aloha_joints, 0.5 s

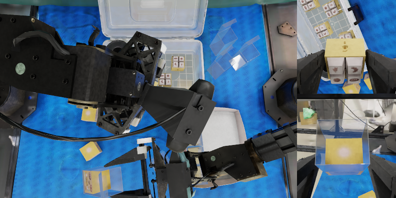R joints 29 20 20 31 -44 -24, -215 82 220, -13 99 -1, 99 13 1, 51. L joints -11 10 -22 13 90 16, -40 18 304, 19 -23 -95, -88 40 -27, 41. Camera -138 10 678, 20 0 -98, 1 -100 0
[-0.192, 0.182, -0.388, 0.225, 1.577, 0.274, 0.66, 0.505, 0.357, 0.343, 0.545, -0.769, -0.415, 0.81]

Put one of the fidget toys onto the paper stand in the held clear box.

[-0.484, 0.257, -0.513, 0.222, 1.559, -0.527, 0.49, 0.505, 0.357, 0.343, 0.545, -0.769, -0.415, 0.63]
